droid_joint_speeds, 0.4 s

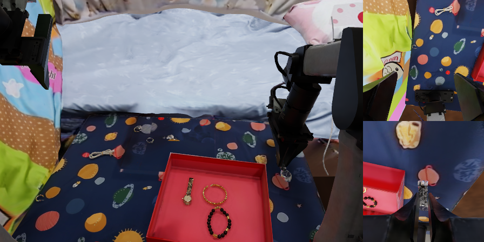R joints -8 108 81 -62 -7 -7, 313 -258 61, 1 11 -99, -1 -99 -11, 13. L joints 11 84 111 -87 5 11, 273 276 312, 50 2 -86, -1 -100 -2, 87. Camera -160 2 549, 79 -2 -61, -2 -100 0

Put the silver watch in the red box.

[0.25, -0.24, 0.06, -0.28, 0.07, 0.31, 1.00, 0.00, 0.00, 0.00, 0.00, 0.00, 0.00, 0.00]
